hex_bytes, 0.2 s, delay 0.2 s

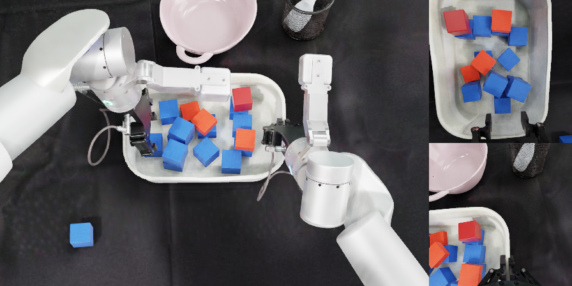R 111 1046 421, -12 76 64, 99 14 2, 4. L -101 1012 400, 19 98 0, 4 -1 -100, 44. Camera 1110, 0 94 35, 100 0 0

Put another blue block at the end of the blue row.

800800800800800800FFF7E67F088A8008008005D6
